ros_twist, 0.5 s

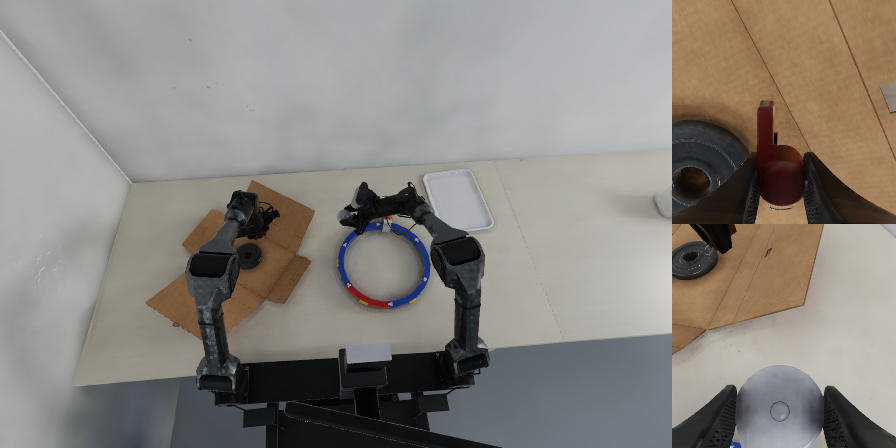R 452 -45 128, 20 76 -62, 93 -34 -11, 49. L 444 247 59, 8 3 -100, 47 -88 1, 24. Camera -99 27 1070, 49 -3 -87, -7 -100 0

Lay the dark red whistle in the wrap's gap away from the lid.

right_twist: {linear: {x: -0.051, y: 0.100, z: 0.037}, angular: {x: 0.18, y: -0.13, z: 0.26}}
right_gripper: {position: 0.035}
left_twist: {linear: {x: 0.001, y: 0.000, z: -0.043}, angular: {x: 0.00, y: 0.00, z: 0.00}}
left_gripper: {position: 0.005}
